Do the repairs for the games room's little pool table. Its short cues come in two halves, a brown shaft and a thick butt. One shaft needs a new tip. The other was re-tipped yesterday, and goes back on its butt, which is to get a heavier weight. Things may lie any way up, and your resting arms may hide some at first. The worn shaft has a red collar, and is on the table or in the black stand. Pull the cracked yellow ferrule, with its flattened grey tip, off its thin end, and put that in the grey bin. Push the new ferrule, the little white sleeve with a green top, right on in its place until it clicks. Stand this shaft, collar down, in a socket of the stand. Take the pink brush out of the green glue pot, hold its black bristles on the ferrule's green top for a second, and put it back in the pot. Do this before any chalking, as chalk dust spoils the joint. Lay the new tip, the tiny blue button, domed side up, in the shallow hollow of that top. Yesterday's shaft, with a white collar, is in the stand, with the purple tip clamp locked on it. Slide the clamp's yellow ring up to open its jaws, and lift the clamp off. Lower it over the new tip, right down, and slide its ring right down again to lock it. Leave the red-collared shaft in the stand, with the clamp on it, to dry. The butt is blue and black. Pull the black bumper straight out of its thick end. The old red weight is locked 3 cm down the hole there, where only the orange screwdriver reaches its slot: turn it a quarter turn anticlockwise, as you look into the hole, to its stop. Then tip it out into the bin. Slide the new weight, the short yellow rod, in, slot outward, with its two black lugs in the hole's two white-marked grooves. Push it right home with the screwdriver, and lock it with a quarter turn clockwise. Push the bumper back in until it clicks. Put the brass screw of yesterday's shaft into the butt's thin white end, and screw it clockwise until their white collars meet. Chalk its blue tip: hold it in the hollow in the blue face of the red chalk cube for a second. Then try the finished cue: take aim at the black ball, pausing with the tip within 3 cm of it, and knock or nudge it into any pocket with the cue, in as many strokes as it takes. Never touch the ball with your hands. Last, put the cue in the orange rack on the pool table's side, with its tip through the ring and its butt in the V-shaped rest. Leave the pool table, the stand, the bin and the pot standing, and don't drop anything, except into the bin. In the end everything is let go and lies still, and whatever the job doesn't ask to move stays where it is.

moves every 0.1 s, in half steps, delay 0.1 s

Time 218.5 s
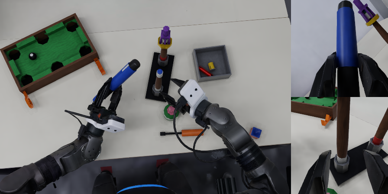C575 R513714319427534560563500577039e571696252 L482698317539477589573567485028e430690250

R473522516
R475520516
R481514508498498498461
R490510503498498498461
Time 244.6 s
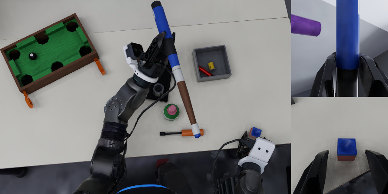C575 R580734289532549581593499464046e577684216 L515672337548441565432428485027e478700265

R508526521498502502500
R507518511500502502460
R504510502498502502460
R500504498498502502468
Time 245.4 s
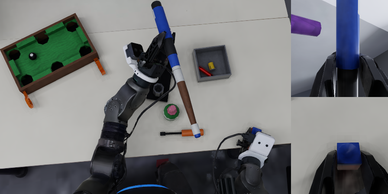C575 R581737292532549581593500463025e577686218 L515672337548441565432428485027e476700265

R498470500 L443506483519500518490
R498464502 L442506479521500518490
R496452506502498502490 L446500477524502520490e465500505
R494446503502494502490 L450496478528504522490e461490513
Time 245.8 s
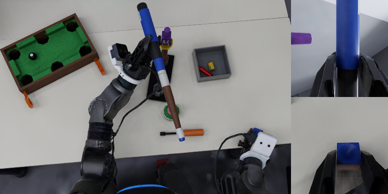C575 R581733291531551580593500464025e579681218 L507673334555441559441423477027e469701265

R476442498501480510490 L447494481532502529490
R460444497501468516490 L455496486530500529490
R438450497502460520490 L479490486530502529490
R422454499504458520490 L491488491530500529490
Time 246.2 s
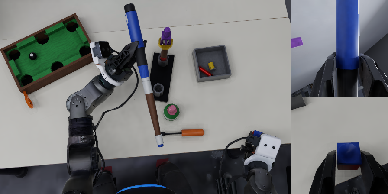C575 R576726287515557581598505479025e581670217 L499672331566441546455419462027e462698268

R444470501505474514490 L496490496519500518490
R442478499503476512490 L502492498515498517490
R432486494501474514490 L504486498519496518490
R433490490499472512490e498496496 L502480500521496518490
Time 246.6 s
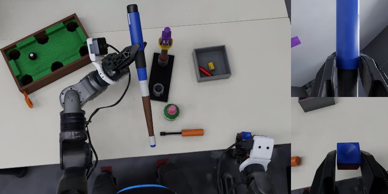C575 R565722286496558582599514495025e581665217 L500671329575446539466418453027e459695270

R427494490501472512490e498506496 L506478499521496518490
R421502485499472512490 L512480497521496518490
R417504483497470512490 L514478497522496520490
R415510481495470512490 L516476495522496520490
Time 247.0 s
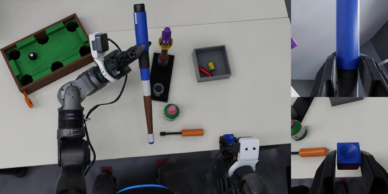C575 R552722284479557579597520511025e581666218 L504669328581452533476421444027e458692271

R413510481495470514490 L519476494523496518490
R410514478495470514490 L523478492523496518490
R410516474493470513490 L527478492522494520490
R410516476493470513490 L531480489522494520490
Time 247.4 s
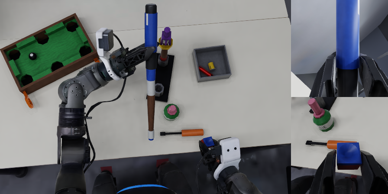C575 R538724282461556573592527528025e582671221 L509667326587459528486426434027e459691272

R414518475493472513490 L531480487522496520490
R412520474493470513490 L534482483524496520490
R410520474491468513490 L534484479524494520490
R420518475491470511490 L530486478523494518490
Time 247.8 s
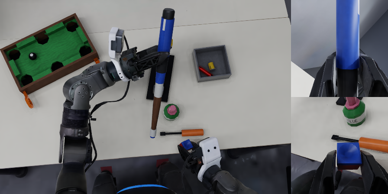C575 R523726280445554564583535543025e581681224 L516665322592469523496434425027e460691272

R424520475491468513490 L533494471522494520490
R426518478491466515490 L535500465524494522490
R441514483493472511490 L527500470519494518490
R457510484491476509490 L519502471517494513490
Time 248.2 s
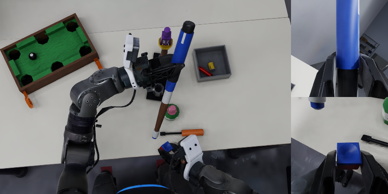C575 R511729278431551551572542556025e579689229 L523666315596479520505445417027e461693271

R467506487491480509490 L512504475513494511490
R471502491493482509490 L510504475513496509490
R475500492495484510490 L508500481511496507490
R478498494495488508490 L503502488507496507490
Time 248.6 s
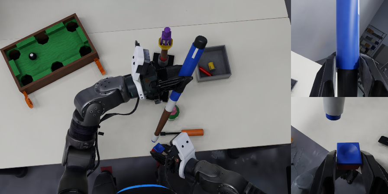C575 R507730277424550542564546562025e578692233 L526667310597485519509452413027e461695270

R480498494497490508490 L501500492506496504490
R482498494497492506490 L500500496504496502490
R482494498497484510490 L496498502502494500490
R482490500497476512490 L493496507500494498490
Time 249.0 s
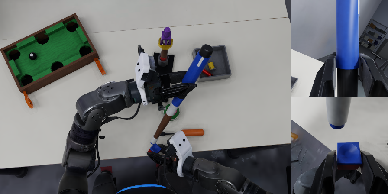C575 R504730277420548536559548565025e577693236 L528668307598488518511455411027e461696269

R482490502493472513490 L491496511500494496490
R488494499493482509490 L491496511498496496490
R492496497496490506490 L491494511498496496490
R494496496 L491492511500496496490
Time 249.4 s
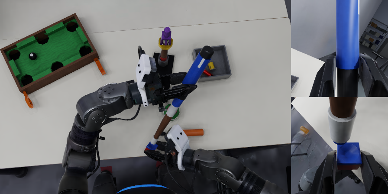C575 R502729278414545526548552570025e577693240 L528668307598488519512455411027e461696269

R496494498 L491494511
R496494498 L493496507
R496494500 L496498506
R496494500
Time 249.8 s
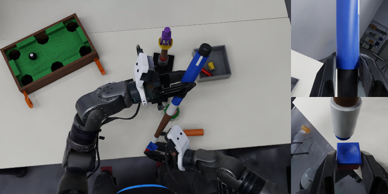C575 R502729277414545525548553570025e577693240 L527667308597486520512455411027e461696269

R496496500
hold
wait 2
R498488504
R499480508498500502490
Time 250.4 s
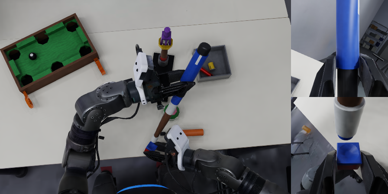C575 R502728277413544524547553570025e577693241 L527668308597486520512455411027e461696269

R501474510
R503474512
R501482506
R502492504
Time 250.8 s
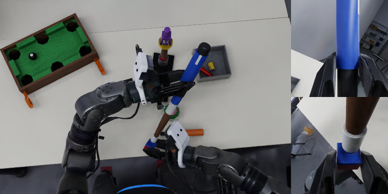C575 R502724279413543524546554570025e578691242 L527668308597487520512455411027e461696269

R505494506
R507492509
R509488511
R507484511
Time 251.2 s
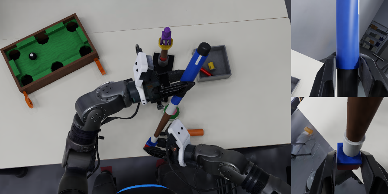C575 R502722280413543524546555570025e578690243 L527668308597486520512455411027e461696269

R505490508
R501494506
R502494504
R502494504
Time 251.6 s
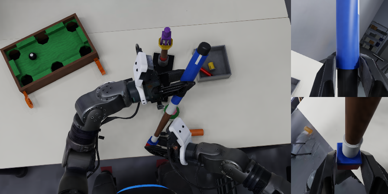C575 R503722280413544523547555569025e579689243 L527667308597486520512456411027e461696269

R500494504
R499496506
R499496506
R499496506
R500496504
R500496504
R500496504
R500496504
R500498502
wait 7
R493520491
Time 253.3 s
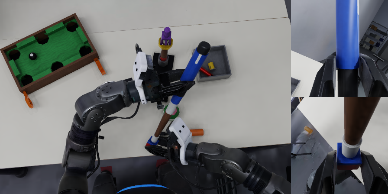C575 R503721280413544523547555570025e578690243 L527667308597486520512456411027e461696269

R486540481
R494548477501514494490 L488500501505492512490
R508552475500524482490 L473494506512482523490
R528544474498532478490 L463488509518478530490
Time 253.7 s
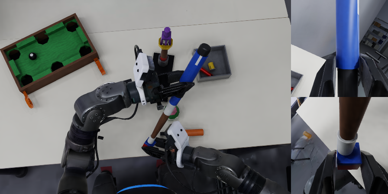C575 R502726280416543533554553566025e577693238 L525671309597496525521457412027e459695269

R538530479502532478490 L463486509519480532490
R558522485502534478490 L461490515521480532490
R571512494504534478490 L460494517521482534490
R579506497502532480490 L462498519521484532490
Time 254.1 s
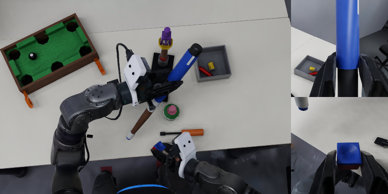C575 R512729279432551553573544552025e578690229 L518672311592515536539474412027e454690271

R580502501502530480490 L466500519520486530490
R564502500501522484490 L474500518518490522490
R564500501501520486490 L474498520518490520490
R570502500499520486490 L474498522520492520490
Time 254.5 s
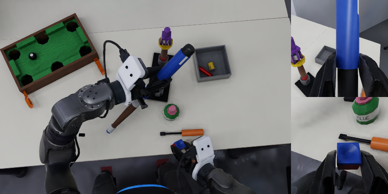C575 R525728282447553566584536540025e580682223 L513675313586528542547488412027e450686272

R576504501497522486490 L474498524522492522490
R578506503497524486490 L474500526522494522490
R580506505497524486490 L474500526524496520490
R584506503495526486490 L474500528526496520490
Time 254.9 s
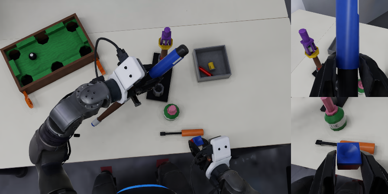C575 R538726284461553575592529527025e581675220 L508679316579538547550504413027e446683271

R586508503495526486490 L476500528529498519490
R586508505495526486490 L475502530531498519490
R584510503495526486490 L476500528533500517490
R584512503493526483490 L473504530535500517490
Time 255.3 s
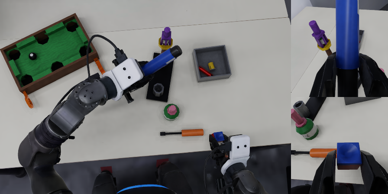C575 R553724287477553582597522512025e581671218 L503684320574543552548521415027e442681269

R588514504493530483490 L473506532537502517490
R578516499493526485490 L477500530535502515490
R578520499493530485490 L475504534539504515490
R585526497493534483490 L469510537543504518490
